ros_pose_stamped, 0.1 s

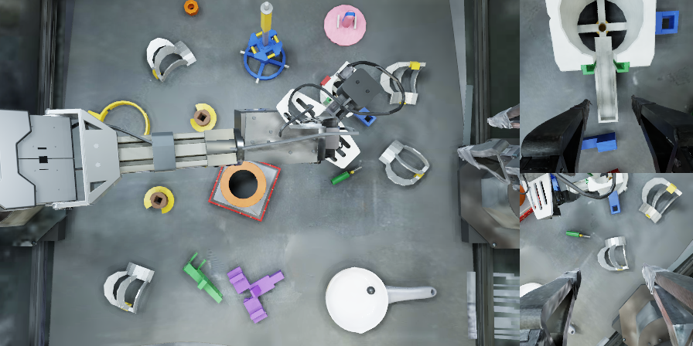R 72 -288 242, 19 40 -89, 64 -75 -20, 60. L 125 -103 48, 31 -21 -93, -67 -74 -5, 40. Camera -4 6 721, 6 0 -100, 0 -100 0
right_pose: {position: {x: 0.0722, y: -0.2880, z: 0.2418}, orientation: {x: -0.920, y: -0.317, z: -0.161, w: 0.163}}
right_gripper: {position: 0.0598}
left_pose: {position: {x: 0.1254, y: -0.1032, z: 0.0480}, orientation: {x: 0.914, y: -0.359, z: 0.184, w: 0.044}}
left_gripper: {position: 0.0401}

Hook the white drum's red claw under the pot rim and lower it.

right_pose: {position: {x: 0.0719, y: -0.2869, z: 0.2458}, orientation: {x: -0.918, y: -0.320, z: -0.165, w: 0.167}}
left_pose: {position: {x: 0.1398, y: -0.1117, z: 0.0466}, orientation: {x: 0.913, y: -0.352, z: 0.197, w: 0.053}}
left_gripper: {position: 0.0410}
